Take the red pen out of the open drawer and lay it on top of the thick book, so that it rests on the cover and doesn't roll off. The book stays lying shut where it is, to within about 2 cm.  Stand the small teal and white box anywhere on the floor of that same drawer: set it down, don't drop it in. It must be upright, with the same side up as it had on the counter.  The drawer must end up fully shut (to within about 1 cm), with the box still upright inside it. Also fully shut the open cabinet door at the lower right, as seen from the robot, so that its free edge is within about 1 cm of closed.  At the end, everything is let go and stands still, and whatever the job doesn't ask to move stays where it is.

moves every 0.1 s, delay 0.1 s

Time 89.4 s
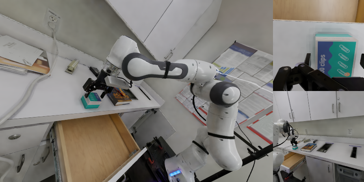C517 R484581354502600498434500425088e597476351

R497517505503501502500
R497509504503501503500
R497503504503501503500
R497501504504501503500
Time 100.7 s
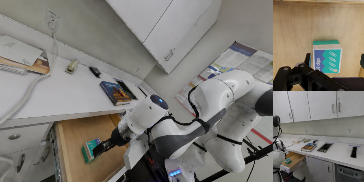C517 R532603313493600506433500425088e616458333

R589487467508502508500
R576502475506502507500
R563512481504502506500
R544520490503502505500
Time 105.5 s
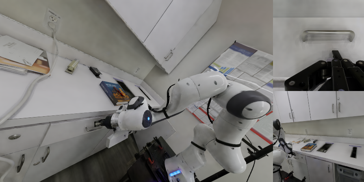C517 R506613353459582538432500427000e600471332

R493500503
R494500502
R495500503
R495500503
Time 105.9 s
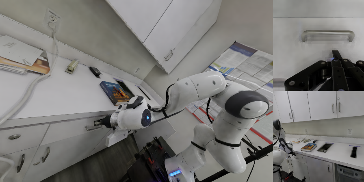C517 R506613354459583538432500427000e599472332

R495499503
R495499503
R495499503
R495499503
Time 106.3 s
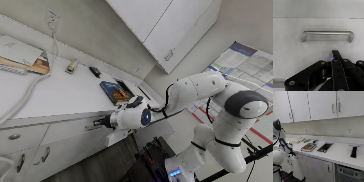C517 R505613354459583538432500427000e599472332

R503492504500500499500
R511485506499500498500
R529471510496500495500
R547457514494501493500
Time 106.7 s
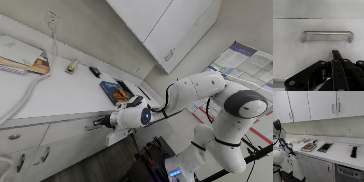C517 R506613354460584537432500426000e600471334

R568449523491501491500
R585446527490502489500
R596458533488504488500
R601470537487505488500
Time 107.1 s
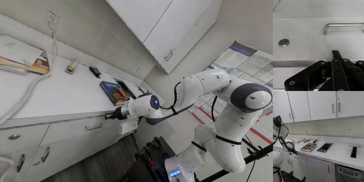C517 R517602364468590531430500429000e611461341

R600485541486506489500
R595497544486506489500
R591504545487507489500
R586507545487506490500
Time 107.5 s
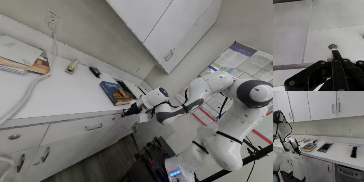C517 R542598381481596521424499435000e626453350

R583507544488506490500
R581506544488506489500
R581504544488507488500
R580502542488507489500
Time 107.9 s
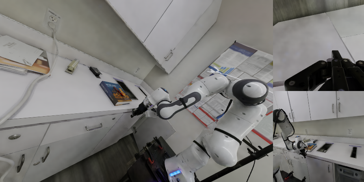C517 R564601401491599510418498443000e633451356

R577499542490508492500
R575498542493509494500
R574496543494510496500
R574494542495511497500
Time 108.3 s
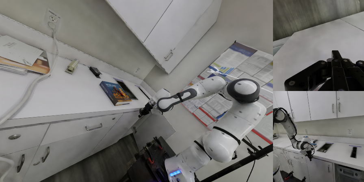C517 R586603419497600504413499451000e639451362

R574492541495512497500
R573491539495512497500
R574490536495510498500
R574490533495509499500
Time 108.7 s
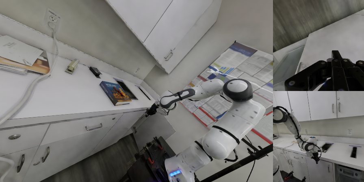C517 R609601437499600503407500463000e645451366

R576491530497505500500
R576491527498502501500
R577491523499500501500
R577491520499500502500
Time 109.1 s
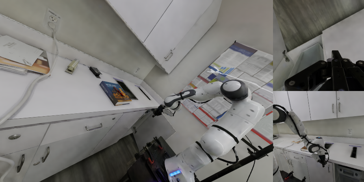C517 R634598451499600505405501470000e651451368

R577491518499499502500
R577492518499499502500
R576492519500499502500
R575493520500498503500
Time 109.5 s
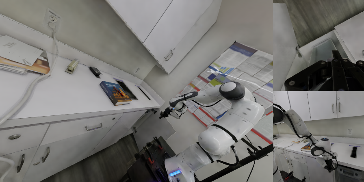C517 R661594461498600509405501470000e657451370

R574494521499498503500
R573495522499498503500
R573495525499498504500
R572496526500498504500
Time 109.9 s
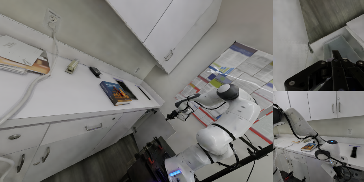C517 R687591469497599513405501470000e663453374

R572498528500498504500
R572501529500498504500
R567504529500498504500
R563506529500498505500
